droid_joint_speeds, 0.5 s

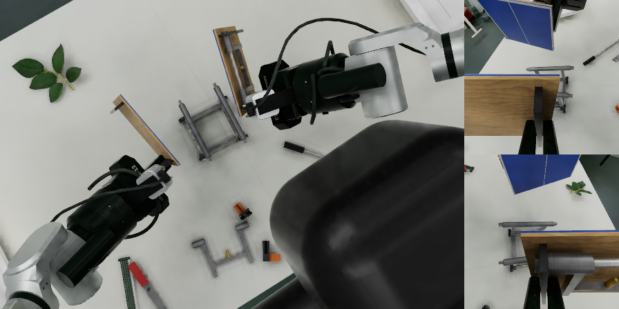R joints -46 -65 65 -111 -33 19 -94, 344 -101 167, 41 60 -69, 91 -26 31, 5. L joints -58 64 -86 -87 16 -24 75, 343 110 156, 26 -83 -49, -95 -12 -30, 5. Camera 156 80 1167, 13 -9 -99, -56 -83 0

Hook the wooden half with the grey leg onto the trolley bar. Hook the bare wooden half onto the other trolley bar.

[-0.31, -0.03, 0.45, 0.17, -0.35, -0.55, -0.07, 1.00, -0.25, -0.12, -0.26, 0.12, -0.07, -0.22, -0.30, 1.00]
